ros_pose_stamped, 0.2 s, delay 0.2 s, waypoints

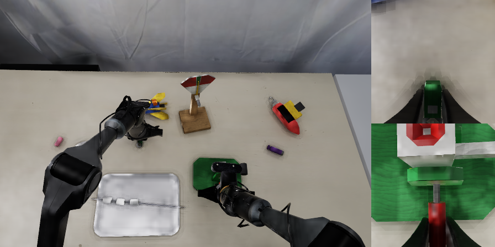R 237 -160 46, 36 -1 -93, -4 -100 -1, 15. L 439 108 19, 14 -2 -99, -9 -100 0, 15. Camera -4 -3 926, 48 -5 -88, -2 -100 4
right_pose: {position: {x: 0.2374, y: -0.1602, z: 0.0459}, orientation: {x: 0.982, y: -0.022, z: 0.186, w: 0.000}}
right_gripper: {position: 0.0146}
left_pose: {position: {x: 0.4389, y: 0.1083, z: 0.0191}, orientation: {x: 0.996, y: -0.045, z: 0.071, w: 0.005}}
left_gripper: {position: 0.0147}

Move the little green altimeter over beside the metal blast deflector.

right_pose: {position: {x: 0.2239, y: -0.1597, z: 0.0458}, orientation: {x: 0.983, y: -0.025, z: 0.184, w: 0.004}}
right_gripper: {position: 0.0000}
left_pose: {position: {x: 0.4298, y: 0.1226, z: 0.0434}, orientation: {x: 0.997, y: -0.041, z: 0.071, w: 0.003}}
left_gripper: {position: 0.0000}
